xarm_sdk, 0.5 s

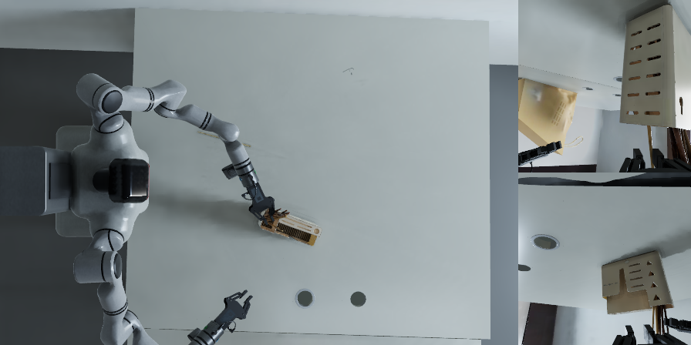R 386 -378 237, 66 60 -45, -67 75 1, 17. L 461 -131 205, 42 -88 -24, 89 45 -10, 17. Camera 363 2 1999, 4 1 -100, 100 0 4
right.set_servo_cartesian([386.4, -378.1, 236.8, 179.3, 62.9, -138.8])
right.set_gripper_position(233)
left.set_servo_cartesian([461.2, -130.8, 205.5, -157.1, 75.1, 139.2])
left.set_gripper_position(237)

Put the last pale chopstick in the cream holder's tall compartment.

right.set_servo_cartesian([386.6, -377.9, 236.9, 179.3, 62.9, -138.8])
right.set_gripper_position(247)
left.set_servo_cartesian([418.7, -55.7, 228.2, -245.2, 55.9, 47.9])
left.set_gripper_position(248)
